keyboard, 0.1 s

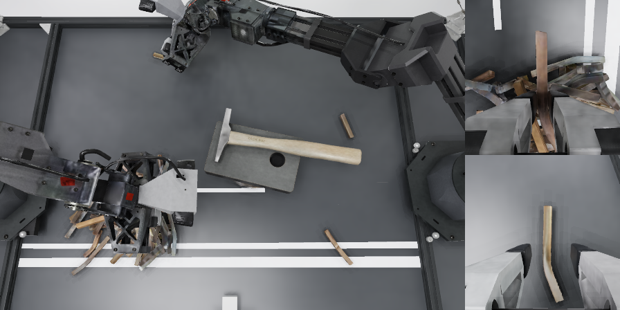R -150 658 456, -57 80 17, 29 0 96, 32. L -137 588 79, 19 98 -1, 1 -1 -100, 8. Camera 704, -1 96 29, 100 1 0

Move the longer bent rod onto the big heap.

L> a4 f1 s3 x8
